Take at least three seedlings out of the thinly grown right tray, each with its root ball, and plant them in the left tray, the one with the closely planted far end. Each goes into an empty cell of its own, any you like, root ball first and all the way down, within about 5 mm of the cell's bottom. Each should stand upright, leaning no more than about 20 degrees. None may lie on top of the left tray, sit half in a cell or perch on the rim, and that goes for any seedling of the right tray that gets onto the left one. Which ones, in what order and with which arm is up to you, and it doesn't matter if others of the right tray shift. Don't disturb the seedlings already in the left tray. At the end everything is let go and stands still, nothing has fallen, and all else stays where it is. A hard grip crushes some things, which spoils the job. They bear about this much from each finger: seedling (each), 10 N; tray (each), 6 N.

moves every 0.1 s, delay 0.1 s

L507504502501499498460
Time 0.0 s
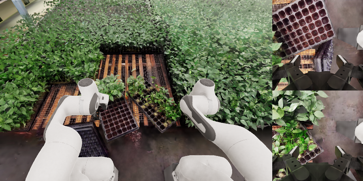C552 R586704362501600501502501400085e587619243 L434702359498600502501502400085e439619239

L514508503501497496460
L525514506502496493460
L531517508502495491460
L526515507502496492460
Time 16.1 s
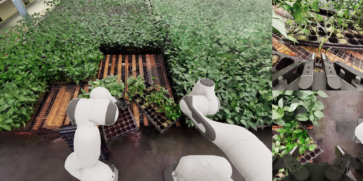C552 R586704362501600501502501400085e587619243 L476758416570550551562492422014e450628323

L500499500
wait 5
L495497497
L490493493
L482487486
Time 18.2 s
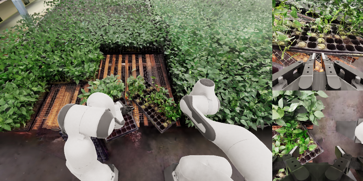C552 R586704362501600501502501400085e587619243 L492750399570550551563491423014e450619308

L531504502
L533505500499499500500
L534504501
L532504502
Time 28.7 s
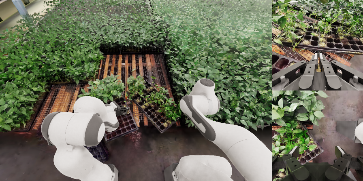C552 R586704362501600501502501400085e587619243 L480743394569550553565490425004e441614298

hold
L500506501
L501512501
L502520502
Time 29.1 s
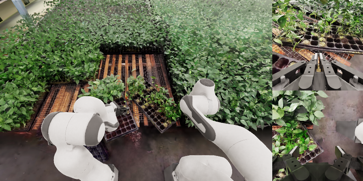C552 R586704362501600501502501400085e587619243 L480744393569550553565490425004e442615299

L502521503
L501513503
L500510502
L500509502
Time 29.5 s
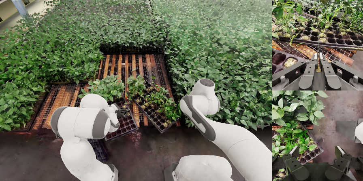C552 R586704362501600501502501400085e587619243 L481750394569550553565490425004e445617305

L501509502
L501508503
L501507503
L500509501
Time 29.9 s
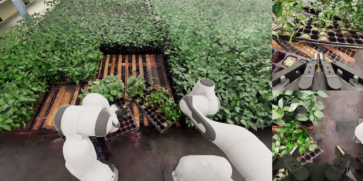C552 R586704362501600501502501400085e587619243 L481753394569550553565490425004e446619308

L501507501
L501506501
L501507501
L501509501
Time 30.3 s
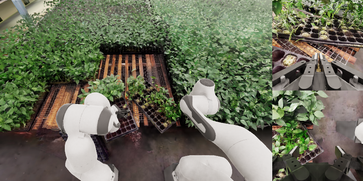C552 R586704362501600501502501400085e587619243 L481756394569550553565490425004e447620310

L501507501
L501503501
hold
hold
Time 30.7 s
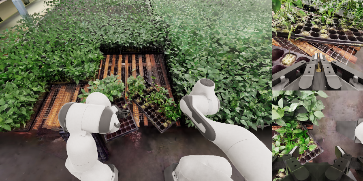C552 R586704362501600501502501400085e587619243 L481757394569549553565490425004e448621312

hold
hold
hold
hold
hold
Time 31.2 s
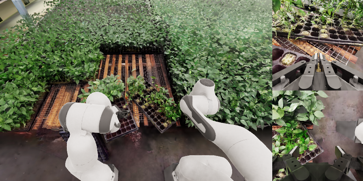C552 R586704362501600501502501400085e587619243 L481758394569550553565490425004e448621312

L499500500500500500514
L499500500500500500510
L500499500500500500506
hold
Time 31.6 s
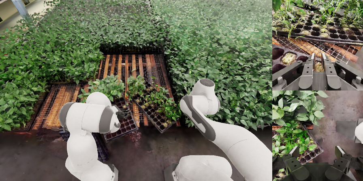C552 R586704362501600501502501400085e587619243 L481758394569550553565490425015e448621312

hold
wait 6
L495496496
L489492492
L482486485
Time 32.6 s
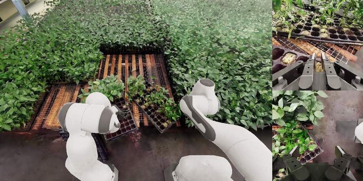C552 R586704362501600501502501400085e587619243 L480757393569550553565490425014e447620310

L479483481
L494486475
L510490471
L514497479
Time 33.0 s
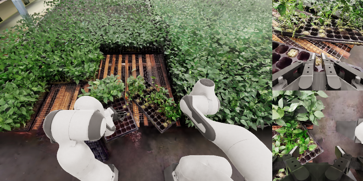C552 R586704362501600501502501400085e587619243 L476751385569550553565490425014e441615301

L516498484
L520498484
L528498476
L530500490
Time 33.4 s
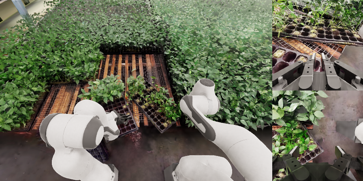C552 R586704362501600501502501400085e587619243 L484750376569550552565490424014e441614296

L531501507501498500500
L532504514
L530507517500498501500
L524505523
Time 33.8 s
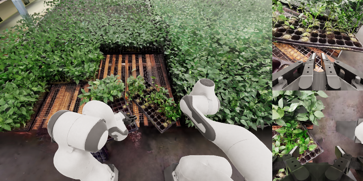C552 R586704362501600501502501400085e587619243 L497750378569549553566490425014e446615297

L524505526500498501500
L526507525
L527506525499498500500
L525506525
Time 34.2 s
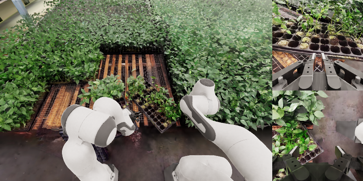C552 R586704362501600501502501400085e587619243 L507752388567550555567490427014e454618304

L526506524500498500500
L526506525500497500500
L525506524
L515505515
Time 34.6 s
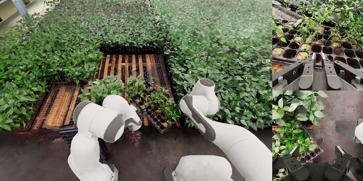C552 R586704362501600501502501400085e587619243 L517754398566549557569489429014e460623310

L511503511
L511502511
L514503514500499500500
L512505511
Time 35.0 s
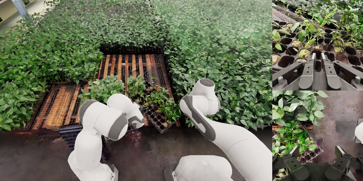C552 R586704362501600501502501400085e587619243 L522754403566550557570489429014e464625313

L508504508
L506502506
L506502505500499500500
L506503504
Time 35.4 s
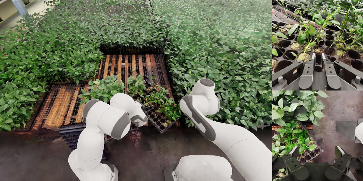C552 R586704362501600501502501400085e587619243 L525755406565550557570489429014e466628315

L506502505
L506502507
L505502506
L503503503
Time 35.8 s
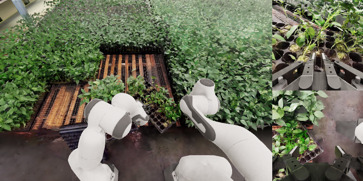C552 R586704362501600501502501400085e587619243 L527755408565550558570489430014e467629316

L501502501
hold
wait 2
L507501506
L513502512
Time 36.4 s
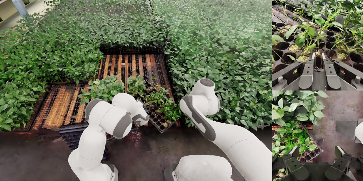C552 R586704362501600501502501400085e587619243 L528756409565550558570489430014e468630317

L520502520
L521502521
L515501514
L512503510
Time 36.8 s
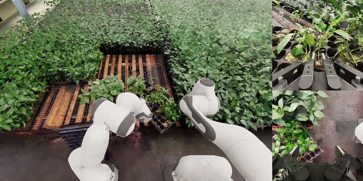C552 R586704362501600501502501400085e587619243 L535756416565549558571489430014e471634320

L511503510
L511503511
L509505508
L506505505
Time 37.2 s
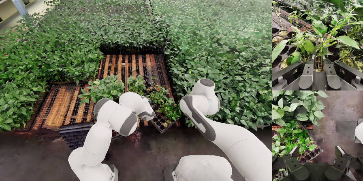C552 R586704362501600501502501400085e587619243 L539757420565549558571489430014e474637322

L506505505
L505503504
L505503503
L504503504e508505499
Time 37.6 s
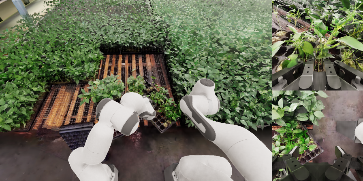C552 R586704362501600501502501400085e587619243 L541759422565550558571489430014e475640323

L505504505e509507500
L506504504
L503502503
L499501502
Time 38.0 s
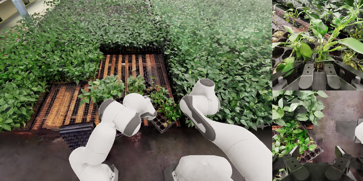C552 R586704362501600501502501400085e587619243 L543760423565550558570489430014e478641324

L499500500500499500490
L500500500500499500490
L500500500500500501494
hold
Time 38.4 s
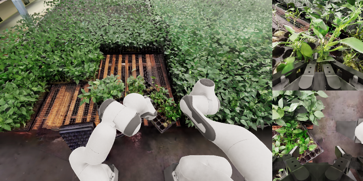C552 R586704362501600501502501400085e587619243 L543760423564550558571489431004e478642324

hold
hold
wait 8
L496500496
L492501492
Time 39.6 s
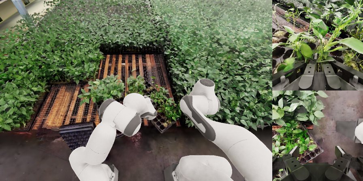C552 R586704362501600501502501400085e587619243 L543760423564550558571490430004e478642324

L491500491
L492499492
L496494497
L499488500
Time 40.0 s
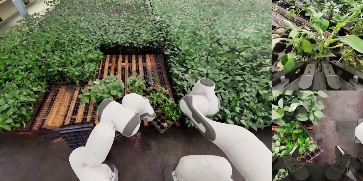C552 R586704362501600501502501400085e587619243 L540760420564551558571489430004e477639322

L501476502
L500470500
L499465498
L498463496
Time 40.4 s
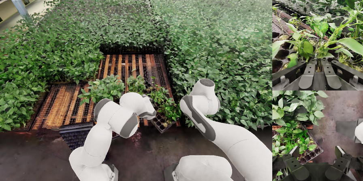C552 R586704362501600501502501400085e587619243 L540751421564550558571490430004e474635319

L488475487
L478488478
L476498478
L478497481
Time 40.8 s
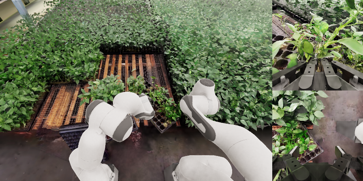C552 R586704362501600501502501400085e587619243 L535742415564551557571490430004e468627313

L477496480
L474499474
L482498484
L483498486
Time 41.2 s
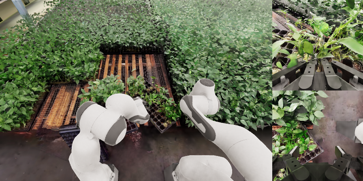C552 R586704362501600501502501400085e587619243 L525742406564551557571489430004e462622307

L480499483
L472499474
L481496485
L484498486
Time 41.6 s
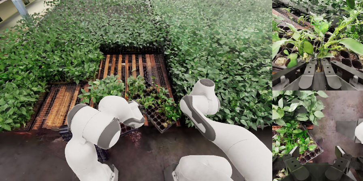C552 R586704362501600501502501400085e587619243 L517742398564551558571489430004e456618302

L480499484
L470499475
L480496485
L483499487
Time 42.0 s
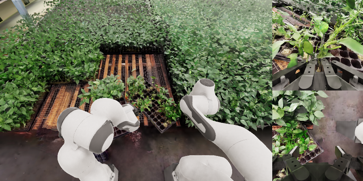C552 R586704362501600501502501400085e587619243 L508742390564551558571489431004e450615297

L481501484
L471501477
L480497485
L486499491
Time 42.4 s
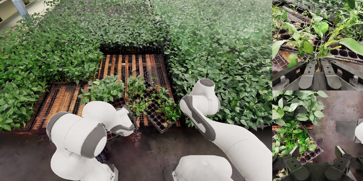C552 R586704362501600501502501400085e587619243 L499742382564550558571489431004e445613292

L488502492
L483503490
L485500491
L490499494
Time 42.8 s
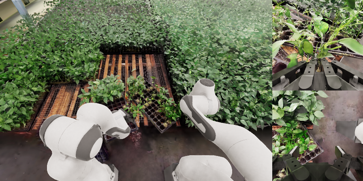C552 R586704362501600501502501400085e587619243 L494743379564551558571489430004e442612290

L494499496
L494499497
L494500497
L493500496
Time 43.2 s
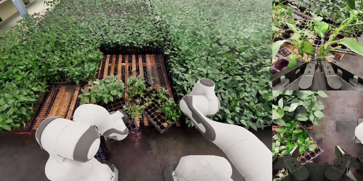C552 R586704362501600501502501400085e587619243 L492744377564551558571489430004e440612288

L493500497
L493500497
L496499498
L499499499
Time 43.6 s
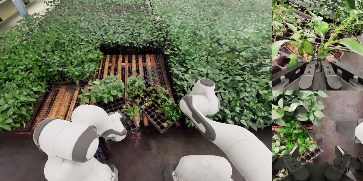C552 R586704362501600501502501400085e587619243 L489744376564551558571489430004e439612288

L500498501
hold
hold
L500505501
L500511501
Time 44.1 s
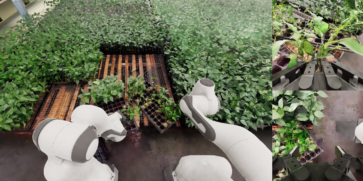C552 R586704362501600501502501400085e587619243 L489744376564550558571490430004e439612288

L501519502
L501520503
L501513503
L500510502
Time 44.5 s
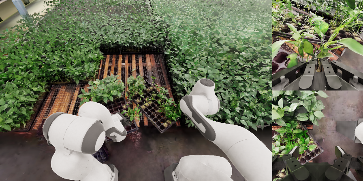C552 R586704362501600501502501400085e587619243 L490751376565550557571489430004e444614295

L500509502
L500508501
L500507501
L500505502
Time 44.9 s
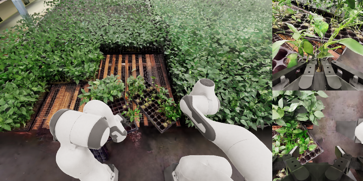C552 R586704362501600501502501400085e587619243 L490755376564550558571489430004e446615299

L500508501
L500507502
L500505502
L500505502
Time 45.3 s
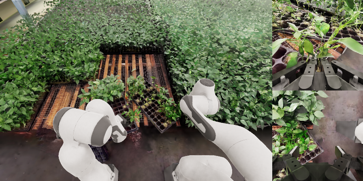C552 R586704362501600501502501400085e587619243 L490757376565550558571489430004e448616301

L500508502
L500506501
L500502501
hold
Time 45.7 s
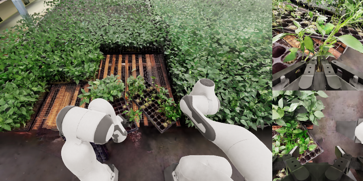C552 R586704362501600501502501400085e587619243 L490759376565550558571489430004e450617303

hold
L499501500500499500514
L499501500500499500510
L500501500500500500506
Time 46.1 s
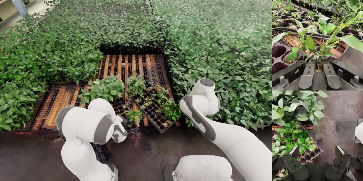C552 R586704362501600501502501400085e587619243 L490759376564550558571489430012e449617303

hold
hold
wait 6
L495496496
L489492491
